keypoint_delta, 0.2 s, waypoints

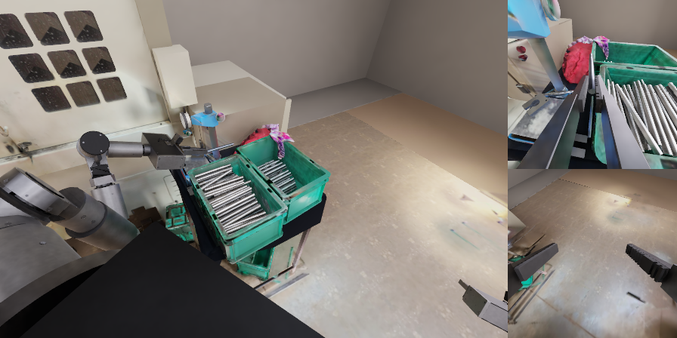R 640 674 222, 39 65 65, 84 4 -54, 92. L -178 455 598, 74 42 52, 59 -5 -80, 10. Base. Head 33 42. Camera 644, 0 67 74, 100 0 0

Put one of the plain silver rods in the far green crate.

R500500500500500500500500500 L629463494448550521452552497 E500500
